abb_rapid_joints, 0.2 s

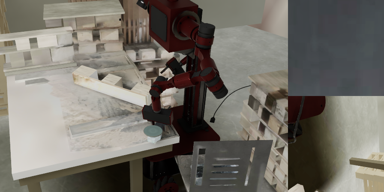R joints 35 -91 -107 -59 -163 56 85, -110 -273 -108, 85 2 -52, 51 -21 83, 91. L joints -6 23 41 -121 -90 56 85, 298 474 46, -19 -19 -96, -72 69 1, 58. Camera 1002 1906 1270, -33 -78 -54, -92 39 0
T_ROB_R: MoveAbsJ [34.7,-91.0,-107.1,-59.3,-163.4,56.4,84.9], vmax, fine, tool0;
T_ROB_R: g_MoveTo 91.5;
T_ROB_L: MoveAbsJ [-6.2,22.7,41.4,-121.3,-90.4,56.3,85.4], vmax, fine, tool0;
T_ROB_L: g_MoveTo 58.5;

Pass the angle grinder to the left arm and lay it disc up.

T_ROB_R: MoveAbsJ [35.1,-91.0,-107.5,-58.1,-163.2,57.5,85.2], vmax, fine, tool0;
T_ROB_R: g_MoveTo 91.6;
T_ROB_L: MoveAbsJ [-4.7,23.5,42.0,-119.8,-89.8,54.7,86.0], vmax, fine, tool0;
T_ROB_L: g_MoveTo 17.5;
